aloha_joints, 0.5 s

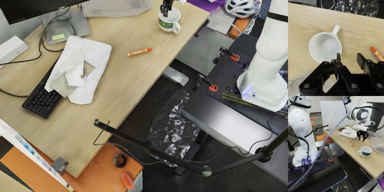R joints -7 18 -2 -131 -8 151 -14, 529 -101 178, 2 -8 -100, -17 98 -8, 44. Camera -9 835 1183, 30 -41 -86, -81 -59 0
[-0.130, 0.305, -0.043, -2.292, -0.135, 2.631, -0.252, 0.50]

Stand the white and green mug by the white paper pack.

[-0.162, 0.386, -0.030, -2.227, -0.095, 2.638, -0.302, 0.50]
